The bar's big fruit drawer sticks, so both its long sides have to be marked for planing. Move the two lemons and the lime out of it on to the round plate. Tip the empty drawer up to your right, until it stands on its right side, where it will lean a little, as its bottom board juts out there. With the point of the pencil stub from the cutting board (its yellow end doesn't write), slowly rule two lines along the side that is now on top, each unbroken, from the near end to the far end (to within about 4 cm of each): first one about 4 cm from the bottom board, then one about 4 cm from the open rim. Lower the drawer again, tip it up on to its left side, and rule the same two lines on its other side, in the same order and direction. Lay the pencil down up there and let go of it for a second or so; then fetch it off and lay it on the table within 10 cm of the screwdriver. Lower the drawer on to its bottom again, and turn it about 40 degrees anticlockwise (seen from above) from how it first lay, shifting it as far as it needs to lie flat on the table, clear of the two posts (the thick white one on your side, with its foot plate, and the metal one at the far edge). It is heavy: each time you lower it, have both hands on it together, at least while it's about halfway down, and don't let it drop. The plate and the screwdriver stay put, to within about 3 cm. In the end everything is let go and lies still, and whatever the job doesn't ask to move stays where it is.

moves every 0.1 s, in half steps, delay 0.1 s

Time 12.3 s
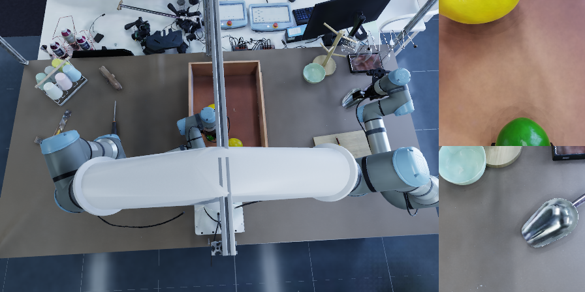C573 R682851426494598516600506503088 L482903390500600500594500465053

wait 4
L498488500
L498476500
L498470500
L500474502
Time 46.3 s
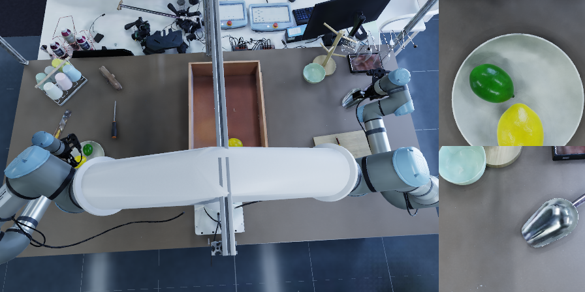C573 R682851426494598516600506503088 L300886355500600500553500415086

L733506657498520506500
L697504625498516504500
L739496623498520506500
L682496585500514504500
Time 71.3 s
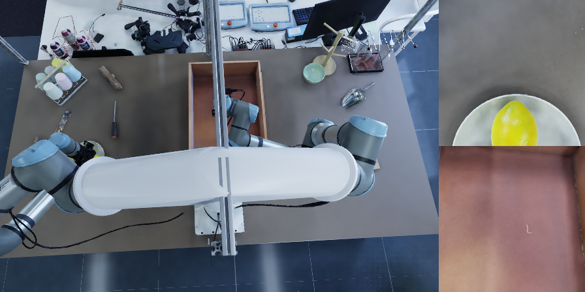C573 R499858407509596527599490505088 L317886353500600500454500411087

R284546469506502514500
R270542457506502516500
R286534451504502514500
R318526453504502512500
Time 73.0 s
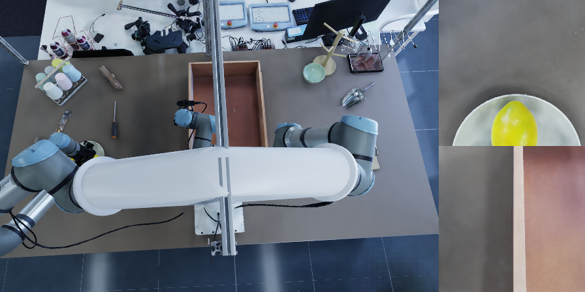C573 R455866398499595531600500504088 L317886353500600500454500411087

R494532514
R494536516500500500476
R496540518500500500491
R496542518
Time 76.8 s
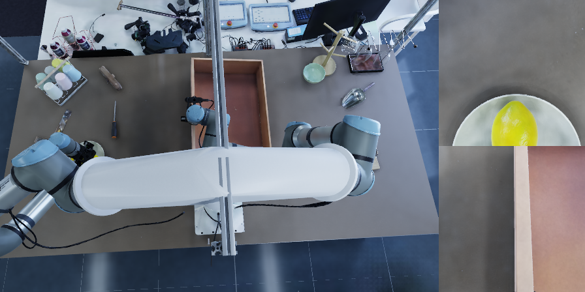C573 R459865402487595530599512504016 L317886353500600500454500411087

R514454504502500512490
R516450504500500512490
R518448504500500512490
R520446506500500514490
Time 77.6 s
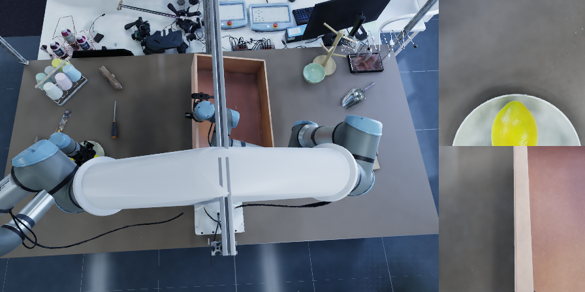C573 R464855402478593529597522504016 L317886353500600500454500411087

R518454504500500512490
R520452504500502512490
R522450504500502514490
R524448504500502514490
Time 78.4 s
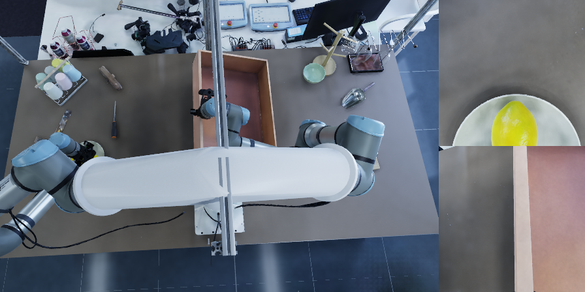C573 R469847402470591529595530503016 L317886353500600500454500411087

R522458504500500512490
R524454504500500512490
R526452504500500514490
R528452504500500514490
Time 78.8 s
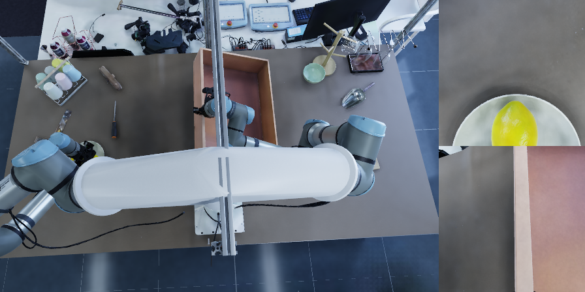C573 R472842403466589529594535503016 L317886353500600500454500411087

R528450504502500514490
R528450504502502514490
R522458504502502512490
R524460504502502512490
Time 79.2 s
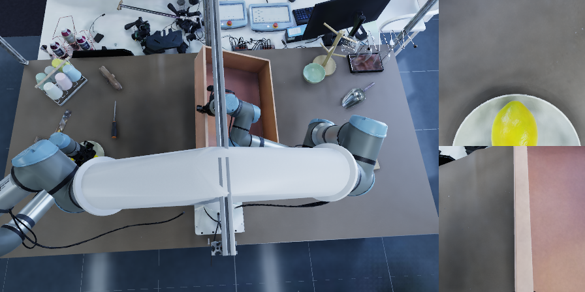C573 R476837403461588529592540503016 L317886353500600500454500411087

R524460504502500512490
R528458504500500512490
R530456504500500514490
R532454504500500514490
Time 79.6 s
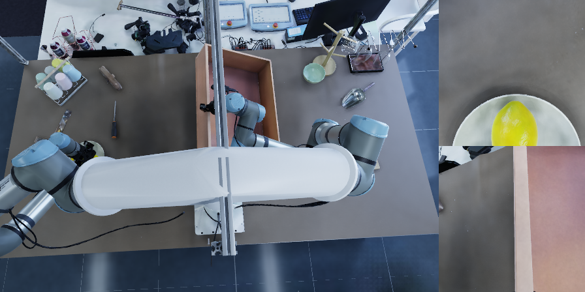C573 R478834403458586529590543503016 L317886353500600500454500411087

R532454504500500514490
R534454504502500514490
R526462504502500512490
R528462504502500512490
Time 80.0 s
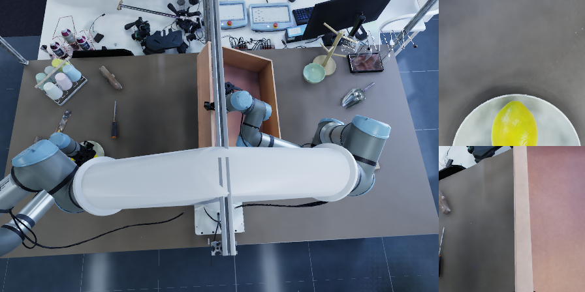C573 R483829403453584528588548503016 L317886353500600500454500411087

R528462504502500512490
R532460504500502512490
R534460504500502512490
R536458502500502514490
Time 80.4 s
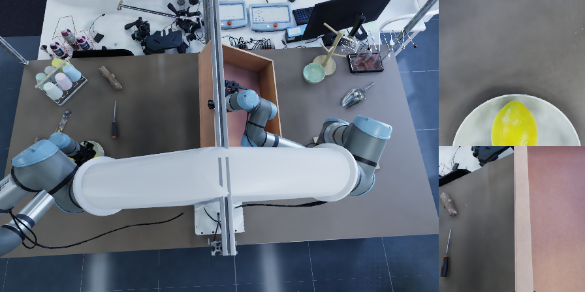C573 R486826403450582528586552503016 L317886353500600500454500411087

R536458502502500514490
R536458502502500514490
R530466502502500512490
R530466502500500510490
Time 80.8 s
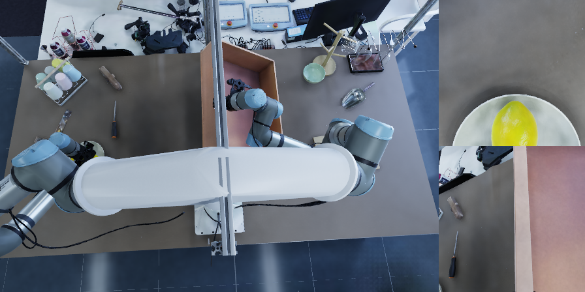C573 R491822404445579528583556503016 L317886353500600500454500411087

R532466502500500512490
R534464502500500512490
R536464502500500512490
R538464502500500514490
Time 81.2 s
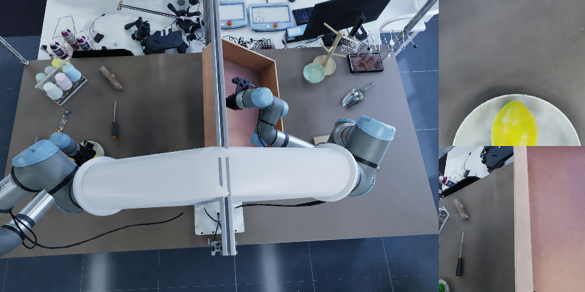C573 R494819404442577528580559503016 L317886353500600500454500411087

R538462502502500514490
R540462502502500514490
R532468502502502510490
R532470502500502510490
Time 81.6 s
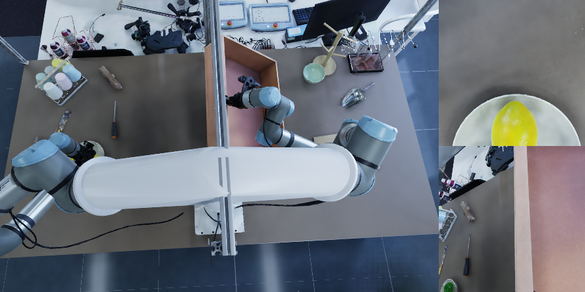C573 R498816404439574528577563503016 L317886353500600500454500411087

R534470502500500512490
R536470502500500512490
R540468502500500514490
R542468502500500514490
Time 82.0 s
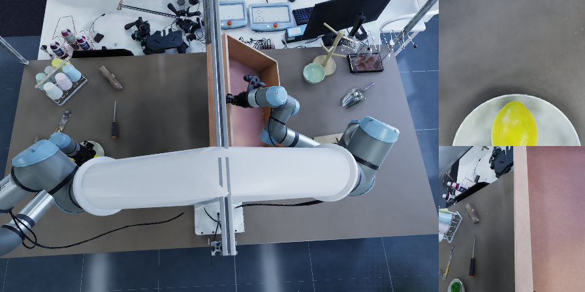C573 R503813404436571528575567502016 L317886353500600500454500411087

R542468502500500514490
R542468502500500514490
R534474502502500510490
R534474502502502510490
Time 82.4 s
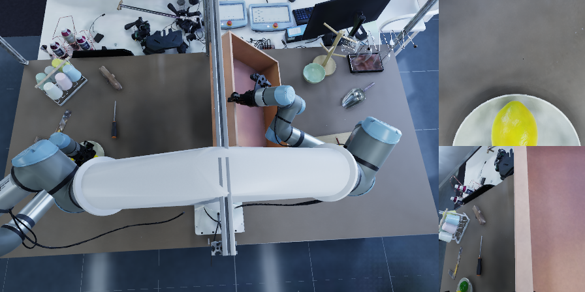C573 R507810404432568527571571502016 L317886353500600500454500411087

R536474502502502510490
R540474502500502512490
R542472502500500512490
R544472502500500514490
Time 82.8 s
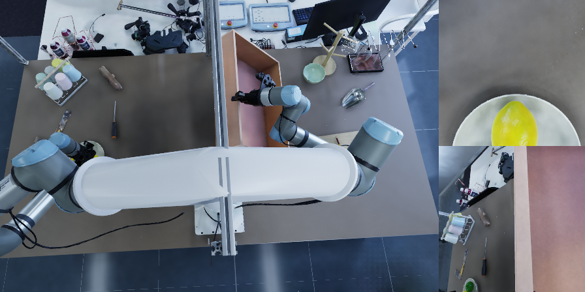C573 R512808405429565528568573502016 L317886353500600500454500411087

R544472500500500514490
R544472500500500514490
R536478500500500510490
R536478500500500510490
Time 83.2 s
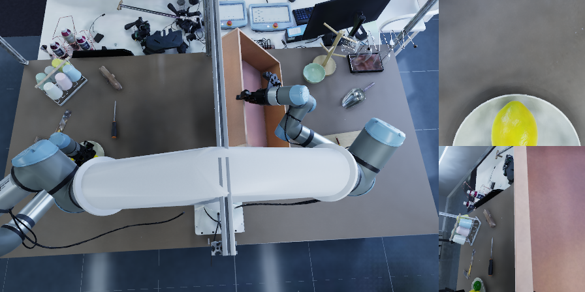C573 R518805405425561528563577502016 L317886353500600500454500411087

R536480500500500510490
R540480500500500512490
R542478500500500512490
R544478500500500514490
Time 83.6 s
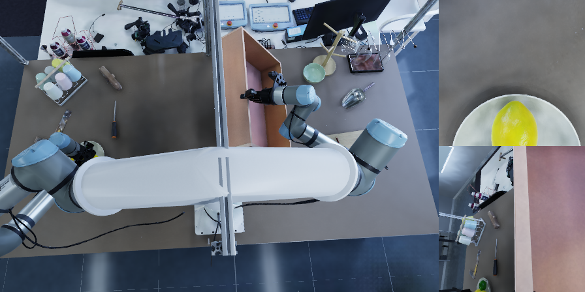C573 R522803405423558528561579502016 L317886353500600500454500411087

R546478500500500514490
R546478500500500514490
R536482500500500510490
R536484500500500510490
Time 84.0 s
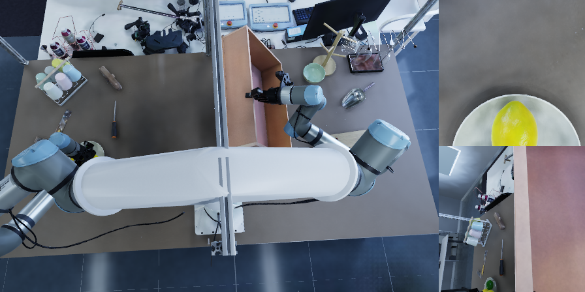C573 R527801405421554528556583501016 L317886353500600500454500411087

R538484500500500510490
R540484500500500512490
R544484500500500512490
R546484500500500512490
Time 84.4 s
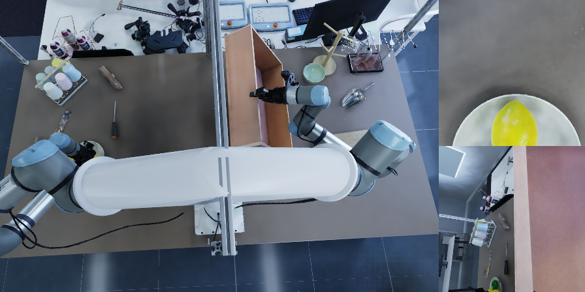C573 R532799405418551528553585501016 L317886353500600500454500411087

R546484500500500512490
R546484500500500514490
R538486500500500510490
R538488500500500512490
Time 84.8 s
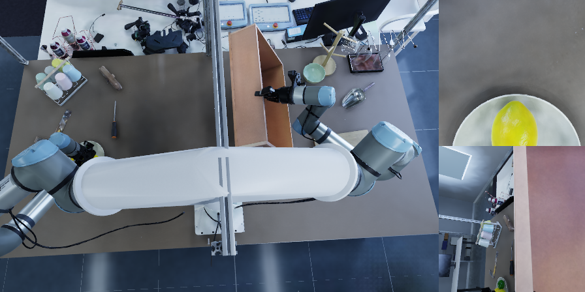C573 R537798406416547528549587501016 L317886353500600500454500411087

R538488500500500510490
R542488500500500512490
R544488500500500512490
R546488500500500512490
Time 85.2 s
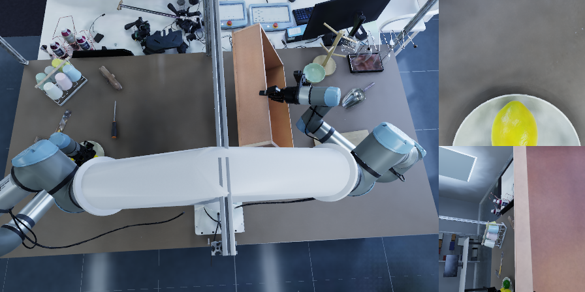C573 R542797406414543528545589501016 L317886353500600500454500411087

R548490500500500512490
R548490500500500514490
R538492498500498510490
R538492498500498510490
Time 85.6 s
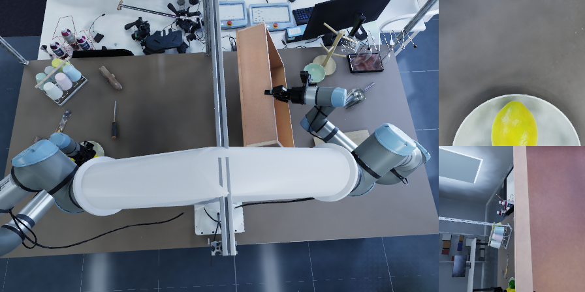C573 R548796406412538528540592501016 L317886353500600500454500411087

R540494498500498510490
R542494498500500512490
R546494498500500512490
R546494498500500512490
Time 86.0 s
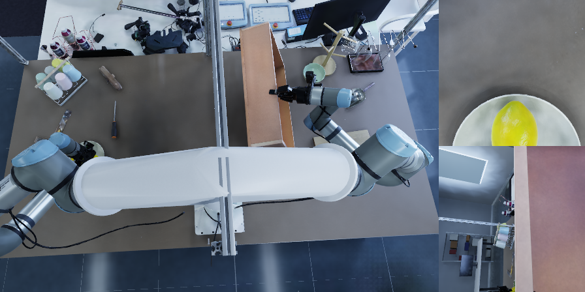C573 R553795406410535528536593501016 L317886353500600500454500411087

R548494498500500512490
R548494498500498512490
R538496498500498510490
R538496498500498510490
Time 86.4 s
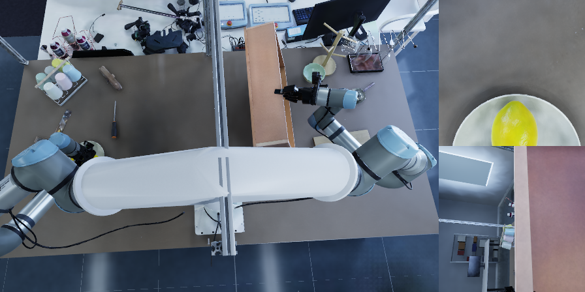C573 R558794407409530528532595501016 L317886353500600500454500411087

R538498498500498512490
R542498498500500512490
R544498498500500512490
R546500498498500512490
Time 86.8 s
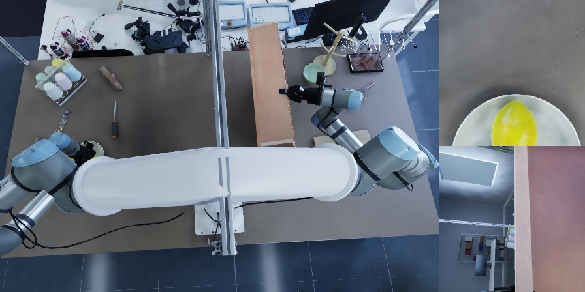C573 R563794407408526528527596501016 L317886353500600500454500411087

R548500498498500512490
R548500498498498512490
R538500498500498510490
R538500498500498510490
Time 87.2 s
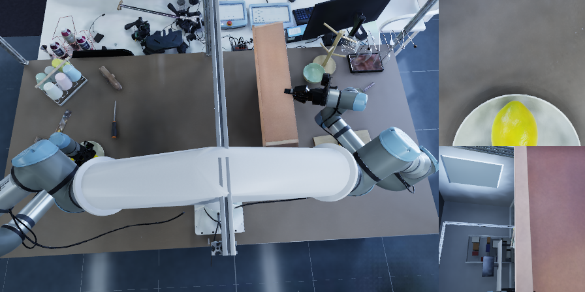C573 R569794407406522528523597500016 L317886353500600500454500411087

R538502498500498510490
R542502498500500512490
R544504498500500512490
R546504498500500512490
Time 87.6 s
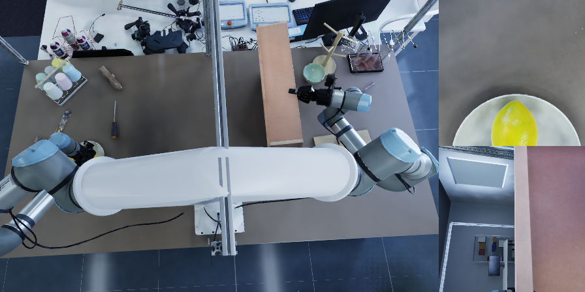C573 R574795407406517528518598500016 L317886353500600500454500411087

R546504498500500512490
R548506498500498512490
R538504498500498510490
R538504498500498510490
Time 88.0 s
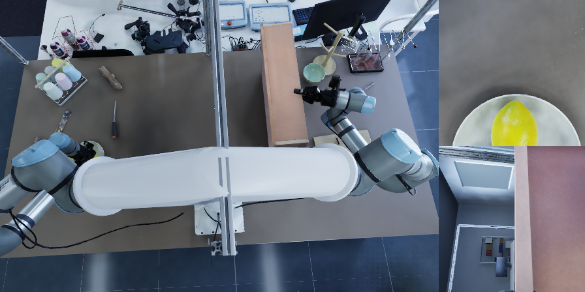C573 R580795408405513528513599500016 L317886353500600500454500411087

R538506498498498510490
R540506498498498512490
R544506498498500512490
R542506498500500512490
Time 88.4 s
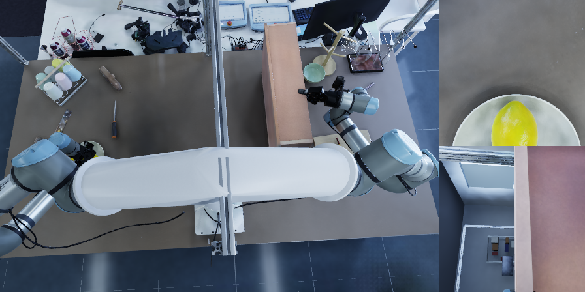C573 R585796408404509528509600500016 L317886353500600500454500411087

R542508498500500512490
R542508498500498512490
R536508498500498510490
R538508498500498510490
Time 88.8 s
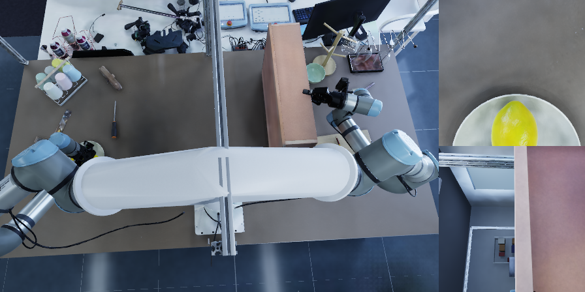C573 R590797408404504528504600500016 L317886353500600500454500411087

R538508498500498512490
R532508498500498510490
R534508498500498510490
R536508498500498510490
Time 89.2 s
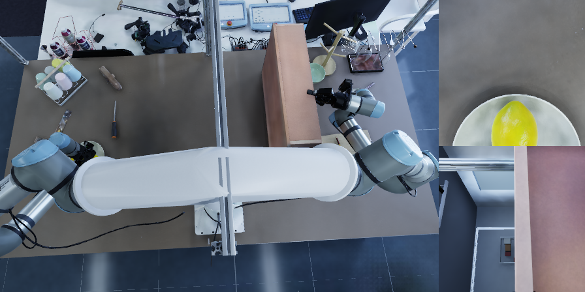C573 R595798408404500528500600500016 L317886353500600500454500411087

R538510498500498512490
R540510498500498512490
R542512498500498512490
R542512498500498512490
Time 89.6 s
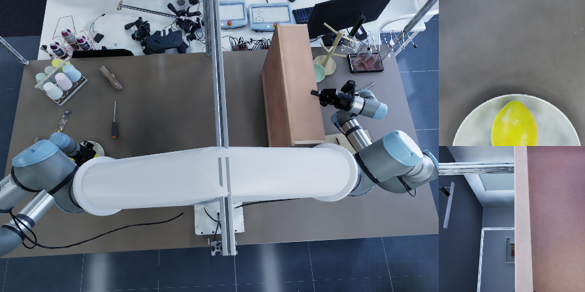C573 R600799408404496528495600499016 L317886353500600500454500411087

R542512498500498512490
R538512498500498512490
R536512498500500512490
R528510498500500510490
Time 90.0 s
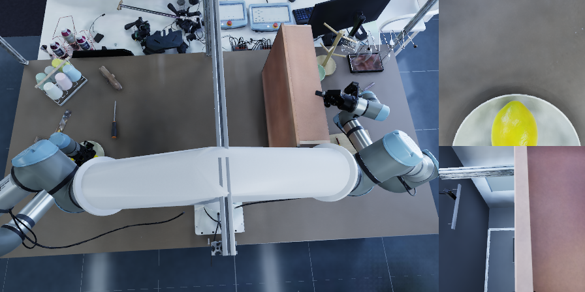C573 R606801408404491528490600499016 L317886353500600500454500411087

R526508498500500508490
R522508498500498508490
R522508498500498508490
R520508498500498506490
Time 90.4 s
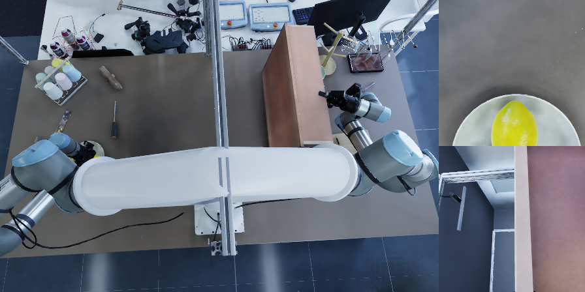C573 R609803409405488528487599499016 L317886353500600500454500411087

R518506498500498506490
R514506498500498506490
R512504498
R512504498
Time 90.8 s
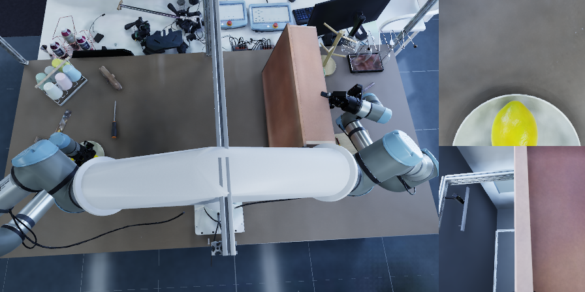C573 R612804409405486528485599499016 L317886353500600500454500411087

R510504498500498504490
R508502498
R506502498500498504490
R506502498
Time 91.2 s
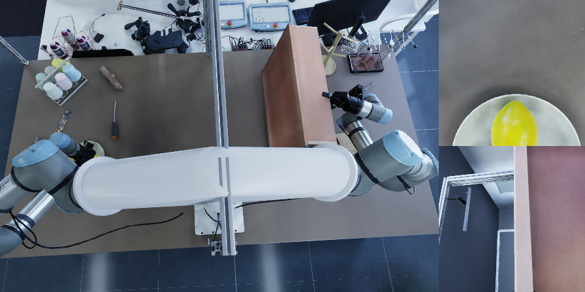C573 R613804409405484528483599499016 L317886353500600500454500411087

R504502498
R504500498502498504490
R504500498
R504500498
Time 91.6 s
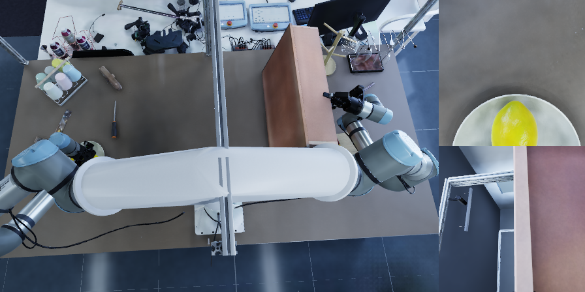C573 R615805409406483528482598499016 L317886353500600500454500411087

R504500498
R502500498500498504490
R502500498
R502500498
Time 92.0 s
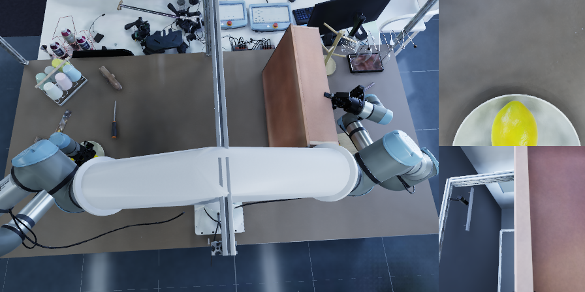C573 R615805409406483528482598499016 L317886353500600500454500411087

R502500498
R504500498500500504490
hold
hold
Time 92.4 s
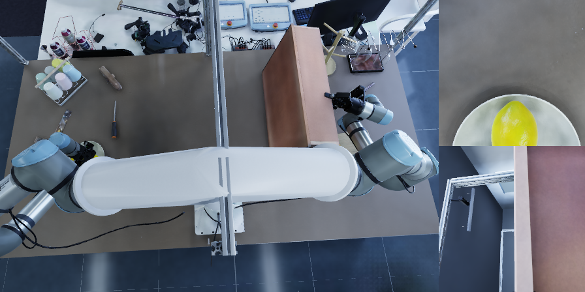C573 R616806409406482528481598499016 L317886353500600500454500411087

hold
hold
hold
hold
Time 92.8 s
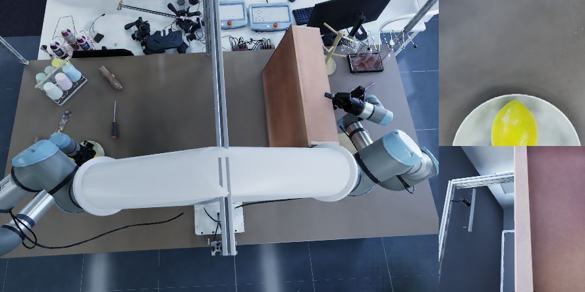C573 R617806409406481529480598499016 L317886353500600500454500411087

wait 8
R498498498502498502532
R498498498502498502532
R498498498502498502532
R496498498502498500532
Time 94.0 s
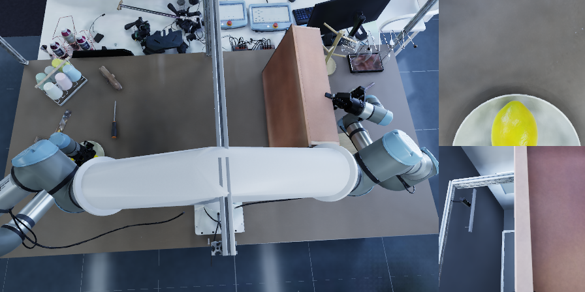C573 R617806408406481528480598499020 L317886353500600500454500411087

R496498500500498500524
R496500500500500500509
hold
hold
